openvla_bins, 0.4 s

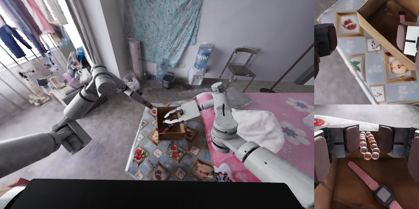R 78 136 877, -82 38 42, 3 -72 70, 26. L -85 -8 833, 36 30 88, 71 52 -47, 102. Base. Camera 894, 0 -71 -70

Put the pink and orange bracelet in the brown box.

124 120 137 126 135 122 65 128 128 128 128 128 128 253 128 128 129
